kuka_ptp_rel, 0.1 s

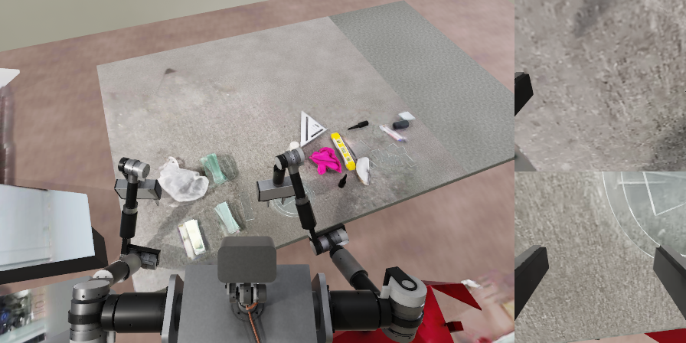R joints 145 -104 -106 -80 7 137 15, 457 -109 79, -2 -1 -100, 18 -98 0, 56. L joints -118 -87 102 -113 -10 139 -18, 471 426 56, 1 2 -100, 0 -100 -2, 82. Camera -131 -5 1228, 54 -2 -84, -1 -100 2

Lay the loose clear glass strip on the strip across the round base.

R: PTP_REL {A1 1.56, A2 -1.59, A3 -1.28, A4 4.13, A5 0.86, A6 -2.50, A7 1.29}
R: GRIP(53.7)
